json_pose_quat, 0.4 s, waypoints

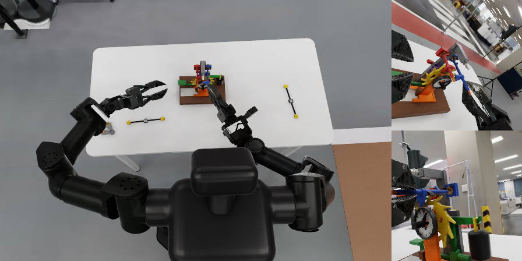R 515 -5 168, 86 50 6, -1 13 -99, 7. L 513 193 187, 46 -83 -31, -78 -21 -59, 17. Camera -24 57 1250, 30 0 -95, -2 -100 -1
{"right": {"position": [0.515, -0.005, 0.168], "rotation": [0.650, -0.573, 0.379, -0.324], "gripper": 0.007}, "left": {"position": [0.513, 0.193, 0.187], "rotation": [0.116, 0.524, -0.618, 0.574], "gripper": 0.017}}

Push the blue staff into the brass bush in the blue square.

{"right": {"position": [0.519, -0.005, 0.169], "rotation": [0.650, -0.573, 0.379, -0.325], "gripper": 0.000}, "left": {"gripper": 0.018}}
